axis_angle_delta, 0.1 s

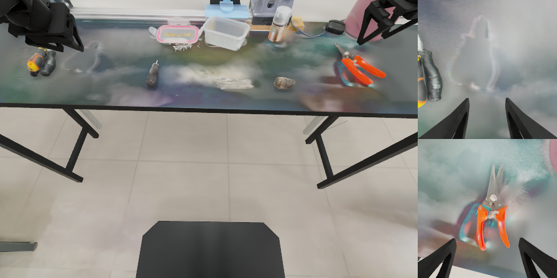R 675 -389 90, 8 3 -100, 36 -93 0, 77. L 627 359 76, 37 3 -93, 7 -100 -1, 45. Base. Camera 219 24 363, 49 -1 -87, 1 -100 2

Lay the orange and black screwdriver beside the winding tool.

right position: 0.0 0.0 0.0; gripper: 7.8
left position: 0.2 2.6 -0.1; rotation: -0.74 -0.51 0.44 1.2; gripper: 4.6
base: 0.0 0.0 0.0
